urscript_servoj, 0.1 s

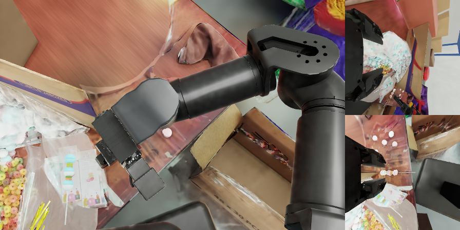R joints -88 -37 103 -121 25 -18 75, 316 -38 77, 10 3 -99, -29 96 0, 39. L joints 25 28 73 -151 8 76 -86, 273 439 269, 75 -33 -58, -40 -92 0, 82. Camera 147 -47 863, 26 -19 -95, -35 -93 9
servoj([-1.5347, -0.6375, 1.7901, -2.1167, 0.4350, -0.3112, 1.3165]) # right
rq_move(135) # right
servoj([0.4392, 0.4919, 1.2715, -2.6303, 0.1440, 1.3188, -1.5076]) # left
rq_move(0) # left

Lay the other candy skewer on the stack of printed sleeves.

servoj([-1.5078, -0.6252, 1.8138, -2.0864, 0.4759, -0.2958, 1.2902]) # right
